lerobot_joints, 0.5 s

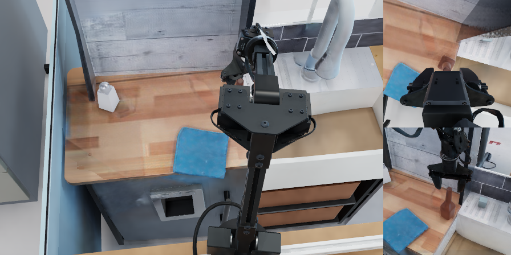R joints -10 11 22 11 49 -35, 338 -41 118, 21 5 -98, 32 -95 2, 44. Camera -190 93 849, 50 -3 -87, -6 -100 0
{"j1.pos": -9.6, "j2.pos": 11.2, "j3.pos": 21.8, "j4.pos": 10.9, "j5.pos": 48.5, "j6.pos": -35.4, "grip.pos": 79}

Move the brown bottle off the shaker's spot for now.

{"j1.pos": -9.1, "j2.pos": 16.4, "j3.pos": 23.8, "j4.pos": 12.4, "j5.pos": 42.2, "j6.pos": -35.1, "grip.pos": 6}
